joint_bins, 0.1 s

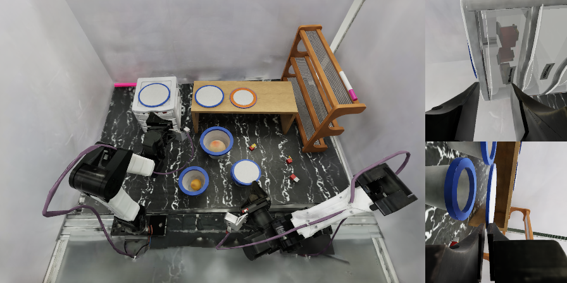R joints 112 68 24 -29 78 -17, 107 -115 146, 89 41 -20, 19 8 98, 4. L joints -18 95 23 66 -20 87, 403 268 150, 99 3 -11, -11 -1 -99, 35. Camera -122 11 846, 51 2 -86, 0 -100 -2

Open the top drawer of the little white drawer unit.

128 128 128 128 128 128 0 128 128 128 128 128 128 92
